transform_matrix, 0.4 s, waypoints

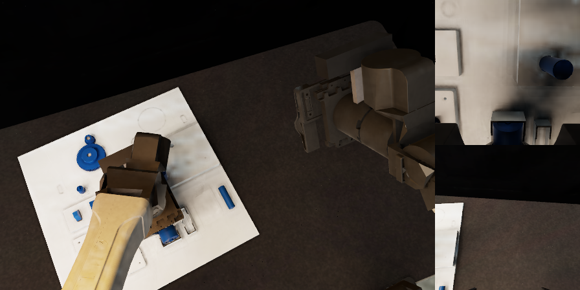R 333 -248 220, 74 0 -67, 0 -100 1, 73. L 308 55 37, 14 0 -99, 7 -100 1, 30. Camera 162 16 756, 34 -16 -93, -40 -92 1
right matrix: 0.667 0.004 0.745 0.333 0.009 -1.000 -0.003 -0.248 0.745 0.009 -0.667 0.220; gripper: 0.073
left matrix: 0.987 0.075 0.142 0.308 0.076 -0.997 -0.001 0.055 0.142 0.012 -0.990 0.037; gripper: 0.030

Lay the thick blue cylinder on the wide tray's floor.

right matrix: 0.668 0.004 0.744 0.333 0.009 -1.000 -0.004 -0.248 0.744 0.009 -0.668 0.220
left matrix: 0.976 0.074 0.206 0.312 0.073 -0.997 0.015 0.056 0.206 0.001 -0.979 0.036; gripper: 0.000
